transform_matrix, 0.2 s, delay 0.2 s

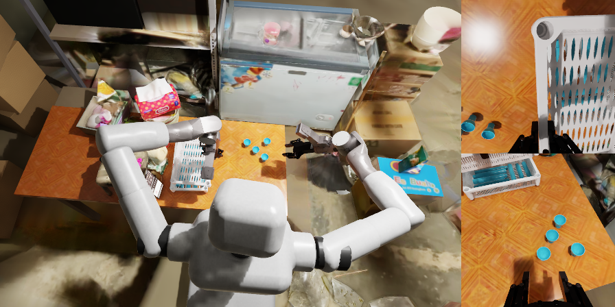R 475 -192 172, 18 72 -67, 97 -24 0, 40. L 413 132 174, 10 5 -99, 3 100 5, 12. Camera -125 30 1257, 46 2 -89, 7 -100 1
right matrix: 0.160 0.971 0.178 0.475 0.649 -0.239 0.722 -0.192 0.744 0.000 -0.668 0.172; gripper: 0.040
left matrix: -0.994 0.033 0.100 0.413 0.038 0.998 0.047 0.132 -0.098 0.050 -0.994 0.174; gripper: 0.012

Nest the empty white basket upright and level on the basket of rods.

right matrix: 0.160 0.971 0.178 0.475 0.648 -0.239 0.723 -0.192 0.744 0.000 -0.668 0.172
left matrix: -0.998 -0.009 0.056 0.422 -0.002 0.992 0.125 0.147 -0.057 0.125 -0.991 0.160; gripper: 0.000
